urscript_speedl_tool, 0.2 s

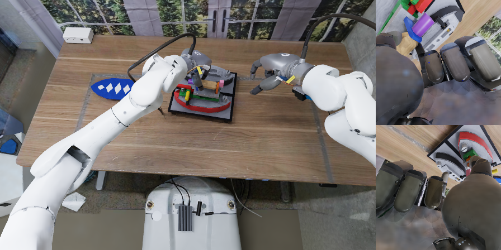R 206 584 414, -15 99 1, -19 -2 -98, 47, tips -72 -135 228, -71 -195 229, -31 -144 132, -12 -150 119, 3 -158 114. L 39 664 481, -5 100 1, 19 0 98, 26, tips -66 147 221, -66 183 222, -29 146 128, -12 151 120, 5 160 111. Camera 855, -1 91 42, 100 2 0

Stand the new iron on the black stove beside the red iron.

speedl(in_tool([0.000, 0.000, 0.000, 0.00, 0.00, 0.00]), a=5) # right
rq_move(120) # right
set_thumb([0.000, 0.000, 0.000]) # right
set_index([0.000, 0.000, 0.000]) # right
set_middle([0.000, 0.000, 0.000]) # right
set_ring([0.000, 0.000, 0.000]) # right
set_little([0.000, 0.000, 0.000]) # right
speedl(in_tool([0.006, -0.004, -0.064, 0.00, 0.00, 0.00]), a=5) # left
rq_move(255) # left
set_thumb([0.000, 0.000, 0.000]) # left
set_index([0.000, 0.000, 0.000]) # left
set_middle([0.000, 0.000, 0.000]) # left
set_ring([0.000, 0.000, 0.000]) # left
set_little([0.000, 0.000, 0.000]) # left
